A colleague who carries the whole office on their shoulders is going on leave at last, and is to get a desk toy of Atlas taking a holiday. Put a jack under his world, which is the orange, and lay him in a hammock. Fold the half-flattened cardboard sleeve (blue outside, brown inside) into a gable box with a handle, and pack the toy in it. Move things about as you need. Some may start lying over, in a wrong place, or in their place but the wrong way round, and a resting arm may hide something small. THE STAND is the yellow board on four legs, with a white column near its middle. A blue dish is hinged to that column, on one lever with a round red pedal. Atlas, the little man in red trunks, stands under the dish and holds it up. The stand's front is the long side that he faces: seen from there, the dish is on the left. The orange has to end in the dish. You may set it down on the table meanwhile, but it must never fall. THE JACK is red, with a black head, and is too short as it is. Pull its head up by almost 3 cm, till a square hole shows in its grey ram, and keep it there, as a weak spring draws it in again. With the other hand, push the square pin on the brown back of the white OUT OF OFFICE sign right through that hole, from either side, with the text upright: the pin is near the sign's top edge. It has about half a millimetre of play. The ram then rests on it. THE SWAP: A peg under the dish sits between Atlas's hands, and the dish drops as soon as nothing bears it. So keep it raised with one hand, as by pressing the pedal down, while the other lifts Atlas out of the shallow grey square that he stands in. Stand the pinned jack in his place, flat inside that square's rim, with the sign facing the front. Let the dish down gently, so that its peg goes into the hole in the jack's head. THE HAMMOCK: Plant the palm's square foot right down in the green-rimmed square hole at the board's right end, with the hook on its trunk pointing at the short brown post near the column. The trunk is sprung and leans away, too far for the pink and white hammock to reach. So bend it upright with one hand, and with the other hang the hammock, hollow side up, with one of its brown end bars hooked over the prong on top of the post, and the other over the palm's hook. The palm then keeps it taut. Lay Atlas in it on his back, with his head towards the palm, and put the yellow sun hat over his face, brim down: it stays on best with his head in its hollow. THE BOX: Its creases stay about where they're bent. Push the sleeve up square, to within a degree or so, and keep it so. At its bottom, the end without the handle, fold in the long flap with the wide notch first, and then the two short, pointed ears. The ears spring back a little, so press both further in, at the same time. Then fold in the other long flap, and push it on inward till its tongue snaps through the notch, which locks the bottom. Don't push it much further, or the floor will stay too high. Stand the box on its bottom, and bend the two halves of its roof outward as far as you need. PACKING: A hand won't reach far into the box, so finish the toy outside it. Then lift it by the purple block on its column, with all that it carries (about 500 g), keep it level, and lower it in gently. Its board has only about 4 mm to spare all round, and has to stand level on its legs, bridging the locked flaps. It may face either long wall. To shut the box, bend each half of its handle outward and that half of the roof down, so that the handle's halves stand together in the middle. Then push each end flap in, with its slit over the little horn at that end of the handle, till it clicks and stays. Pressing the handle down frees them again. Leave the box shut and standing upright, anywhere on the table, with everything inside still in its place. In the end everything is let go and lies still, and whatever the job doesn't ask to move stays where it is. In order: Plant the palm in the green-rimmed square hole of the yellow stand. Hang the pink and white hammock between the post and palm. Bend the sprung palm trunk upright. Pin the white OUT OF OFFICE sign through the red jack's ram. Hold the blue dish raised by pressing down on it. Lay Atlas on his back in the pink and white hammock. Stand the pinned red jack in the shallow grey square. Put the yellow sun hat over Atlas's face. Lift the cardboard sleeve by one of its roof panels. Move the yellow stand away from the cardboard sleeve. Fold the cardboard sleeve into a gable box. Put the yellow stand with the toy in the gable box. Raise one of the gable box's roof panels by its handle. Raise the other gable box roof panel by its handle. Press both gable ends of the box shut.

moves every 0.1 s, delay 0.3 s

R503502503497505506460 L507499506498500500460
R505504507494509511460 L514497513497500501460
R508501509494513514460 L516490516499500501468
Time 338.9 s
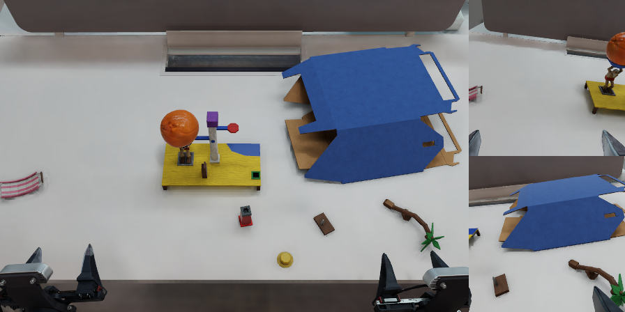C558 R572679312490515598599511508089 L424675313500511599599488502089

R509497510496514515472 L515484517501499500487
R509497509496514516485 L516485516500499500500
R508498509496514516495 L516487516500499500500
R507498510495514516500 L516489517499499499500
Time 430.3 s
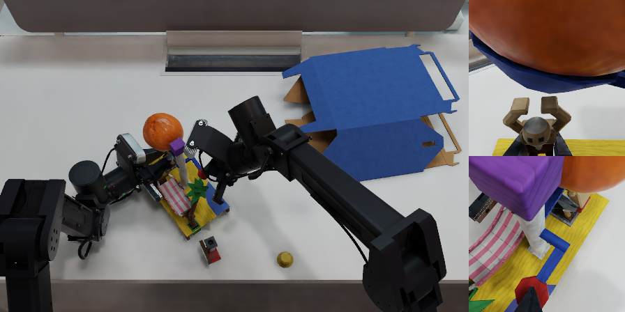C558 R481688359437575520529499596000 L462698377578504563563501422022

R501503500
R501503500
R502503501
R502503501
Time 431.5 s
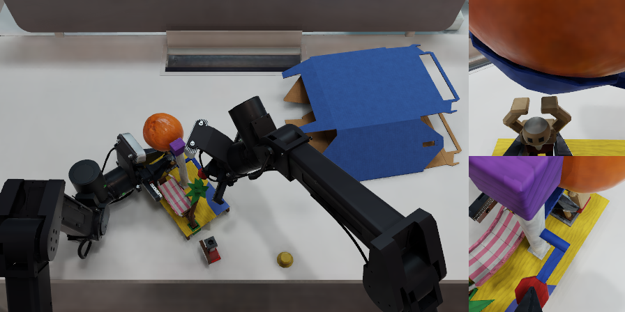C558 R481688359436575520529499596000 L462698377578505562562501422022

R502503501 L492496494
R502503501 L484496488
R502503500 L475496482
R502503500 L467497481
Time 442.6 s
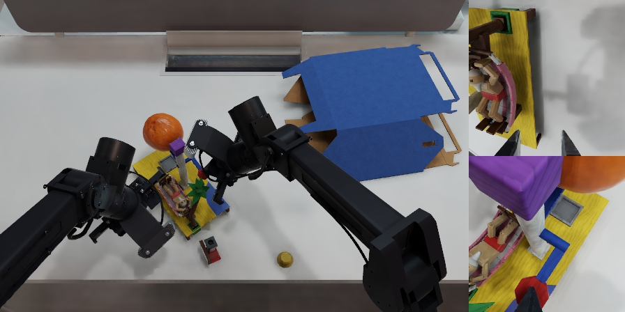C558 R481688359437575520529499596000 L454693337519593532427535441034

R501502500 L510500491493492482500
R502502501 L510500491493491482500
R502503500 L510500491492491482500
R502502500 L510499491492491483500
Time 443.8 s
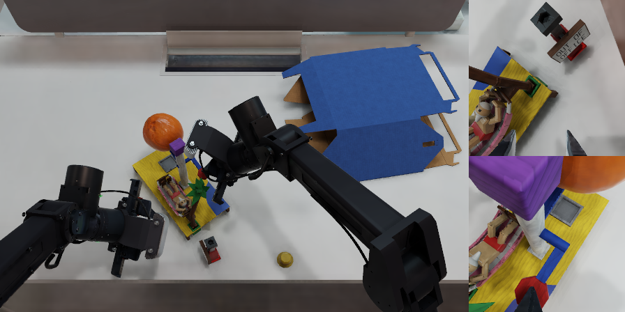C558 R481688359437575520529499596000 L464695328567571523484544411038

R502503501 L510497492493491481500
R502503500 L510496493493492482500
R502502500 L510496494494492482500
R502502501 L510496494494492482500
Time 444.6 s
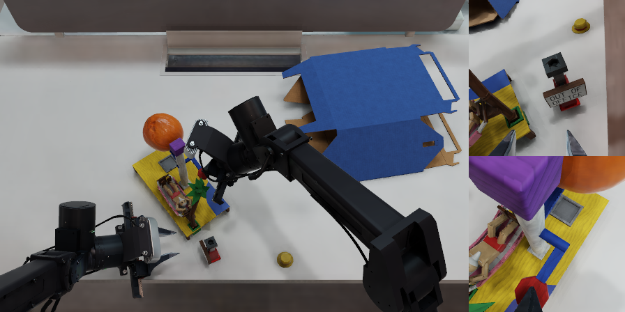C558 R481688359437575520529499596000 L470696322585542531523524406038

R502502500 L509494494494491482500
R502503500 L508494498497493487500
R502503500 L508494503499495492500
R501502501 L507496505500496495500
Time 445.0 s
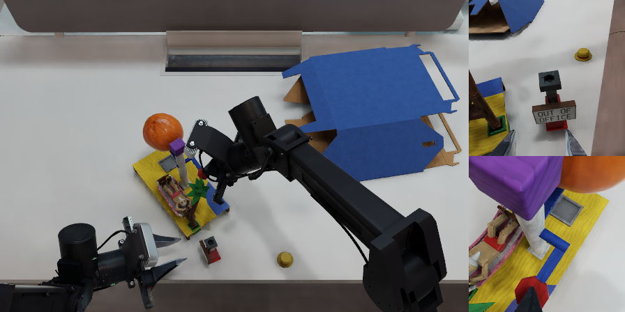C558 R481688359437575520529499596000 L473697319589526537537507407038

R502502501 L507499503500497496500
R502503500 L506499502500497497500
R502503500 L506499502500497497500
R502502501 L503499502500497498500
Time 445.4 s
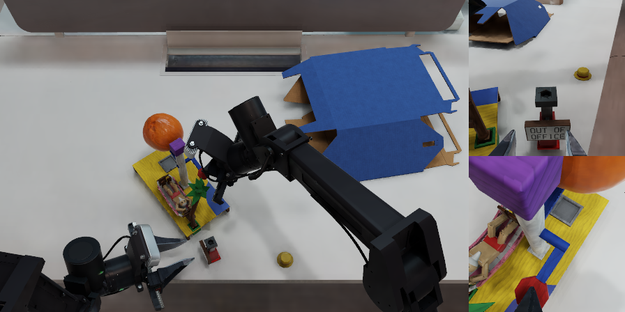C558 R481688359437575520529499596000 L476696320590519540540502409038

R502502501
R502503500
R502503500
R502502501
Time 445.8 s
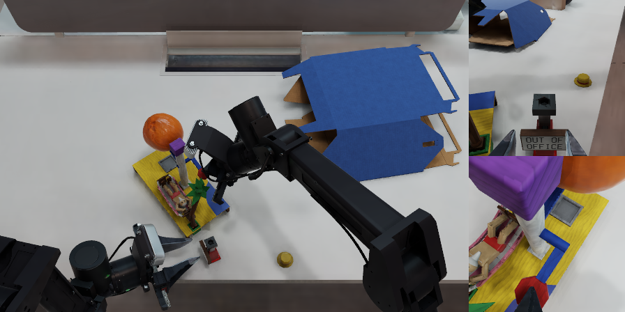C558 R481688359437575520529499596000 L478696320589517541542500409038

R502502501
R501503500
R502503500
R502502501
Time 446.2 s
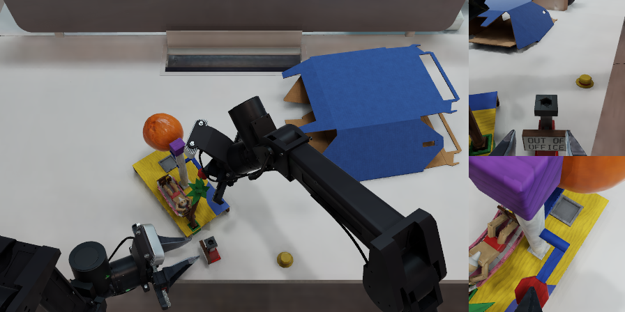C558 R481688359437575520529499596000 L478696321589517543543500410038

R501502501
R502503500
R502503500
R502502501
R502502500 L511502503501501500500
R502503500 L522504505
R501503500 L523503507
R502502501 L518501509
R502502501 L511501507
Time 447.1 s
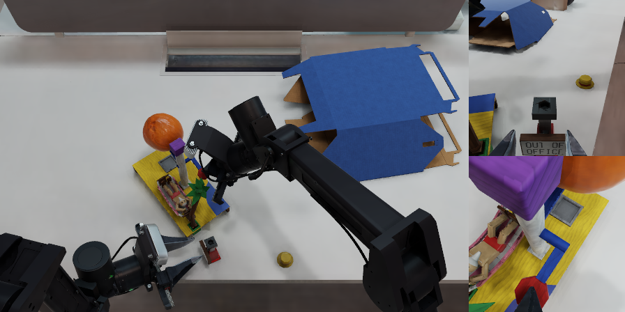C558 R481688359437575520529499596000 L481696321589517542542501409038

R502502500 L506501505
R502502500 L502501502
R501502500
R502503501 L500500500499500500462
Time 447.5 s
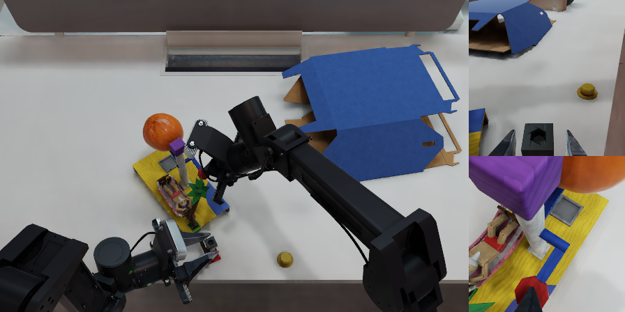C558 R481688359437575520529499596000 L487697324589516542542502409038

R502503501 L500500500499500500462
R501502500 L500500500499500500477
R502502500 L500500500499500500481
R502503500 L500500500499500500481
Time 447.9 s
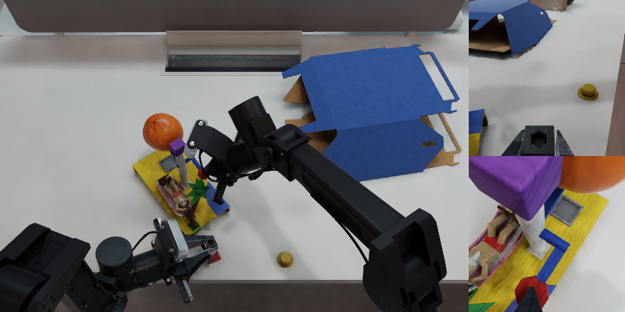C558 R481688359437575520529499596000 L487697324589516542543502410020

R501503501 L500500500500500500481
R501502501 L500493500
R502502500 L500487500
R502503500 L500486500
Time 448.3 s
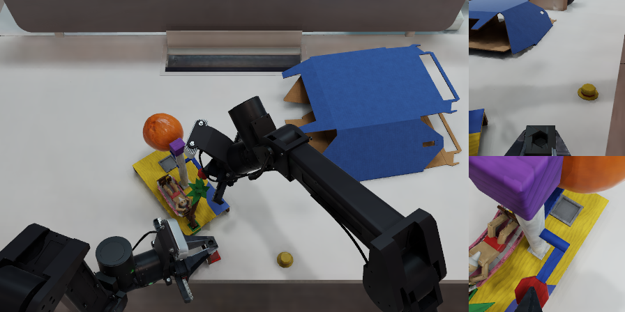C558 R481688359437575520529499596000 L487697324589517542543501410020

R502503500 L500492500
R502502501 L500494500
R502502501 L500492500
R502502500 L501490501
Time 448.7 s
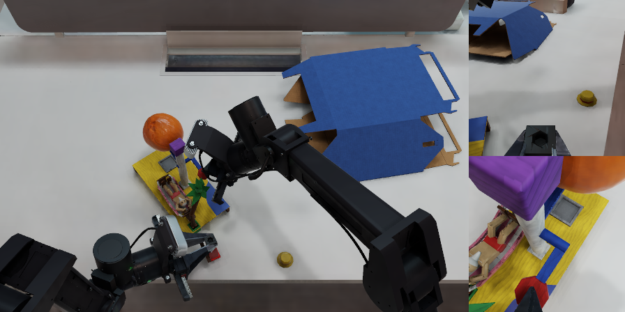C558 R481688359437575520529499596000 L487694324589517542543501410020

R502503500 L501491501
R502503501 L500491501
R502502501 L500491501
R501502500 L500494501
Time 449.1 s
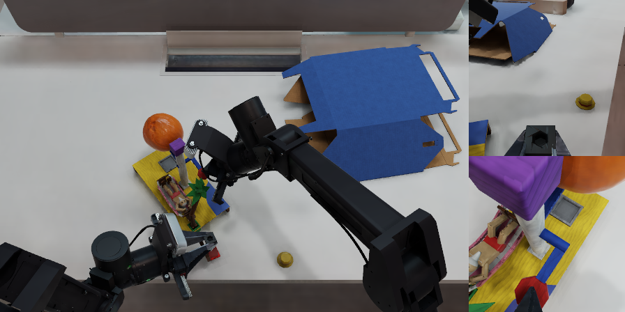C558 R481688359437575520529499596000 L487691324589517542543501410020

R501503500 L500497501
R502503500 L501497501
R502502501 L501497501
R501502501 L500497501
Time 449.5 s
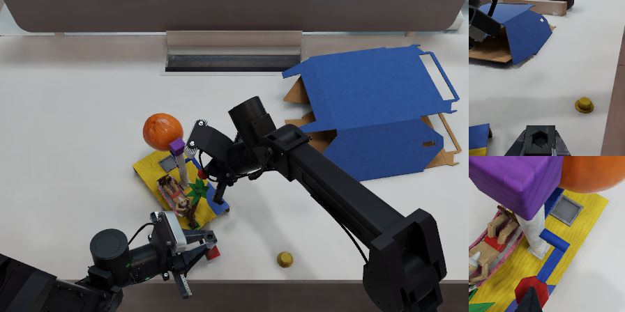C558 R481688359437575520529499596000 L487689324589517542543501410020

R502503500 L500497501
R502502500 L500497501
R502502501 L501496501
R502502501 L501496501
R502502500 L500497501
R502503500 L500497501
R502503500 L500497501
R502502500 L500497501
R502502501 L489488499
R502503500 L477479496
R502503500 L473476494501500500490
R502502501 L471482496500500501490
R501502500 L468487500500499501490
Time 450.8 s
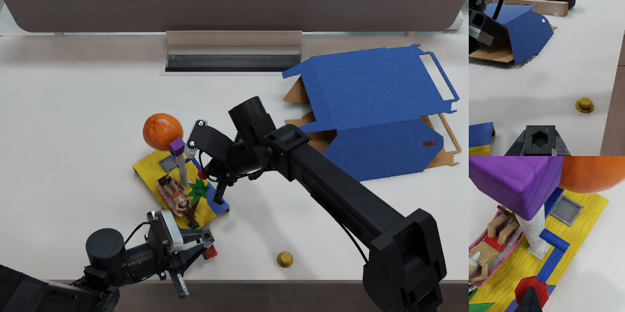C558 R481688359437575520529499596000 L484687324589517543544501410020

R502502500 L468488502500499501490
R502503500 L469491507501499500490
R502502500 L469494513501498500490
R502502501 L470496515501497500490
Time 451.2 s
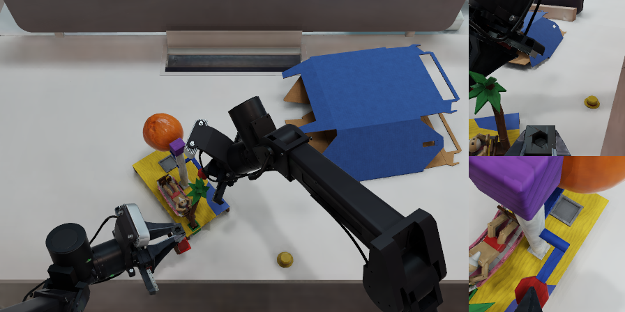C558 R481688359437575520529499596000 L472680324587517547547501412020

R502503500 L473499519502498500490
R502503500 L475502522502498500490
R501502500 L476503524502497500490
R501502500 L480503527503497500490
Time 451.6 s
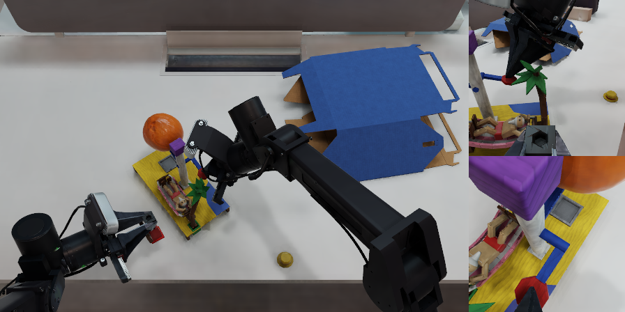C558 R481688359437575520529499596000 L459678329584517552553500415020

R502503501 L483505530503498500490
R502502500 L485505531503498500490
R502502500 L490506532503498500490
R502502501 L495508534503498500490
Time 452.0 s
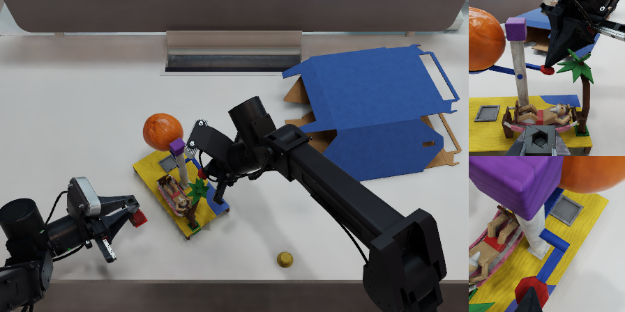C558 R481688359437575520529499596000 L449681341580518557558499419020

R502503500 L496508535502497500490
R502503500 L502507534502498500490
R502502501 L506505531
R502502501 L508504526
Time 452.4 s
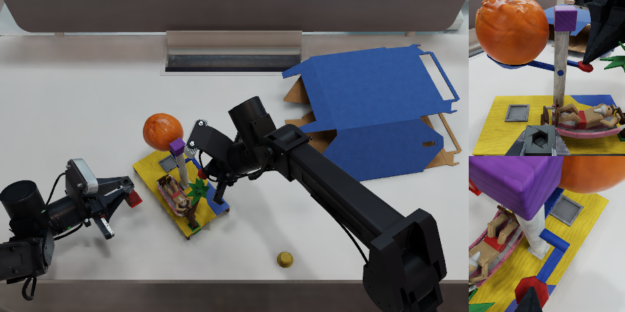C558 R481688359437575520529499596000 L446685352578517560561500421020

R502503500 L506503521
R502503500 L503501514502499500490
R502502501 L505499510
R502503501 L508497509
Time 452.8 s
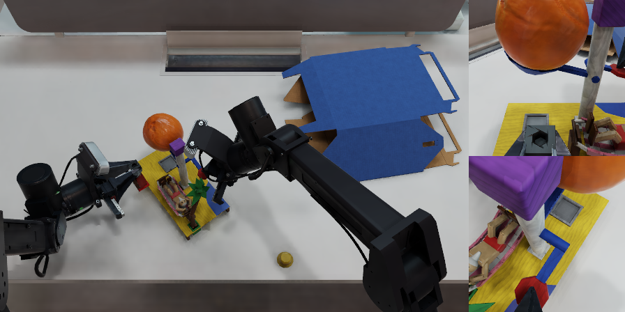C558 R481688359437575520529499596000 L448688363578517561561500421020

R502503500 L508496509
R502502500 L506497507
R501502500 L505498506
R502503500 L505498507
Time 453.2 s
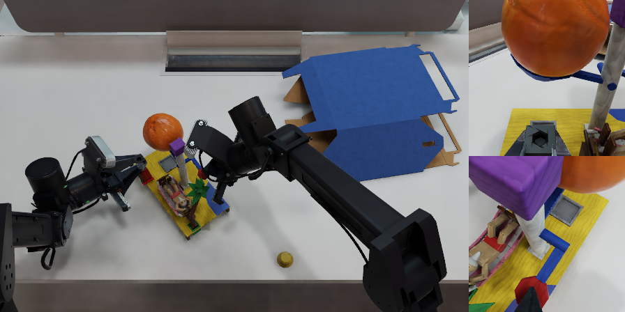C558 R481688359437575520529499596000 L450689366577517561562501422020

R502503500 L506498507
R502502501 L505498506
R502502501 L502498504
R502503500 L501498502
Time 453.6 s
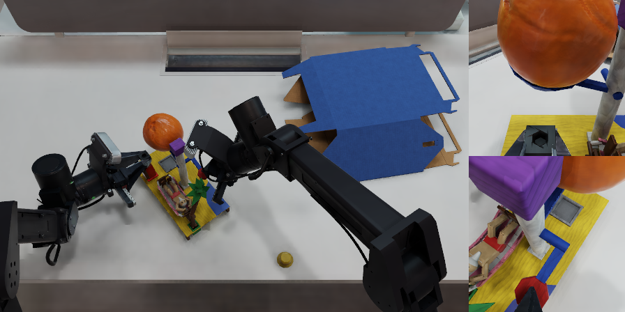C558 R481688359437575520529499596000 L452689368577517562562501422020

R502503500 L499498502
R502502501 L500498502
R502502501 L500498502
R502503500 L500498501
